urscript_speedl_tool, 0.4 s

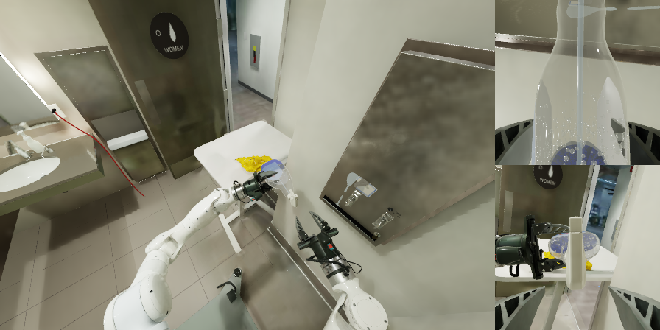R 223 609 303, -30 6 95, 93 -20 30, 56. L 143 626 523, 93 -29 24, 31 95 -2, 56. Camera 780, 0 72 69, 100 -1 0

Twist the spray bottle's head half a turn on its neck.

speedl(in_tool([0.011, 0.000, 0.008, 0.04, 0.01, -0.01]), a=5) # right
rq_move(88) # right
speedl(in_tool([0.012, 0.009, 0.017, -0.04, 0.06, 0.11]), a=5) # left
rq_move(210) # left
